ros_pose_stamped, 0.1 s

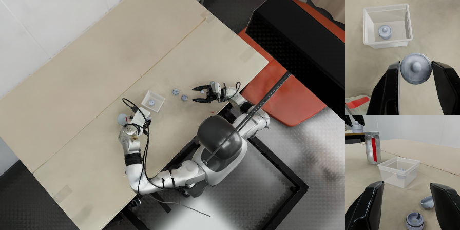R 261 -143 89, 63 77 10, 78 -63 -1, 44. L 308 102 142, 20 -68 -71, -96 -26 -1, 29. Camera -24 255 1392, 21 -19 -96, -67 -74 0
right_pose: {position: {x: 0.2607, y: -0.1429, z: 0.0891}, orientation: {x: -0.608, y: -0.285, z: -0.667, w: 0.322}}
right_gripper: {position: 0.0435}
left_pose: {position: {x: 0.3077, y: 0.1024, z: 0.1417}, orientation: {x: 0.734, y: -0.563, z: 0.306, w: 0.225}}
left_gripper: {position: 0.0293}

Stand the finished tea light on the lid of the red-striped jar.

right_pose: {position: {x: 0.2595, y: -0.1441, z: 0.0863}, orientation: {x: -0.611, y: -0.285, z: -0.666, w: 0.319}}
right_gripper: {position: 0.0443}
left_pose: {position: {x: 0.3151, y: 0.1191, z: 0.1442}, orientation: {x: 0.786, y: -0.489, z: 0.322, w: 0.198}}
left_gripper: {position: 0.0000}
